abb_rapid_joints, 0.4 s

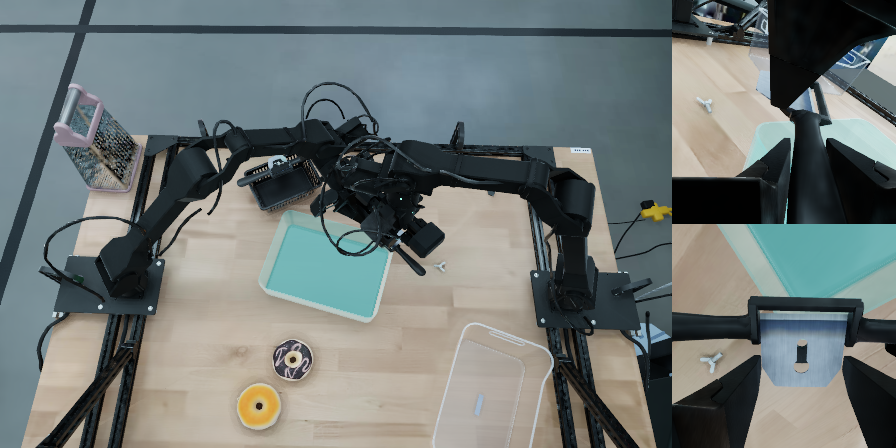R joints -14 115 99 -75 -2 -60, 101 -95 119, -5 -2 -100, 73 69 -5, 44. L joints 35 141 108 -43 79 53, 130 -40 103, -79 -58 -20, -61 69 40, 18. Camera -298 21 1029, 41 1 -91, 3 -100 1
T_ROB_R: MoveAbsJ [-14.3,115.2,99.4,-75.4,-1.9,-59.6], vmax, fine, tool0;
T_ROB_R: g_MoveTo 44.1;
T_ROB_L: MoveAbsJ [34.6,141.5,107.7,-42.9,78.6,53.2], vmax, fine, tool0;
T_ROB_L: g_MoveTo 18.5;

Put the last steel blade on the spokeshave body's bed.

T_ROB_R: MoveAbsJ [-13.9,115.7,100.0,-75.6,-1.9,-59.2], vmax, fine, tool0;
T_ROB_R: g_MoveTo 0.0;
T_ROB_L: g_MoveTo 0.0;
